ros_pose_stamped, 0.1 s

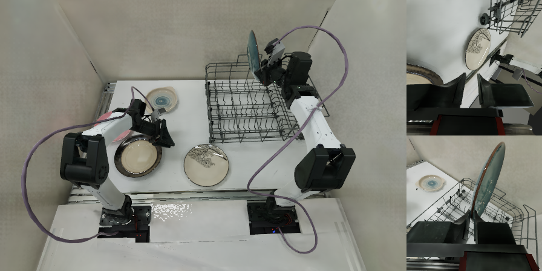R 492 -248 333, 86 46 -22, 50 -84 20, 7. L 279 127 118, 1 -77 -64, -9 -64 77, 30. Camera -116 0 857, 51 -3 -86, -3 -100 1
right_pose: {position: {x: 0.4915, y: -0.2477, z: 0.3328}, orientation: {x: -0.735, y: -0.267, z: -0.617, w: 0.090}}
right_gripper: {position: 0.0067}
left_pose: {position: {x: 0.2786, y: 0.1266, z: 0.1182}, orientation: {x: 0.904, y: -0.037, z: 0.025, w: 0.425}}
left_gripper: {position: 0.0304}

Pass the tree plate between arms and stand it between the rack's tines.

right_pose: {position: {x: 0.4970, y: -0.2712, z: 0.3221}, orientation: {x: -0.758, y: -0.243, z: -0.586, w: 0.155}}
right_gripper: {position: 0.0000}
left_pose: {position: {x: 0.2548, y: 0.1356, z: 0.0792}, orientation: {x: 0.919, y: -0.027, z: -0.023, w: 0.393}}
left_gripper: {position: 0.0301}
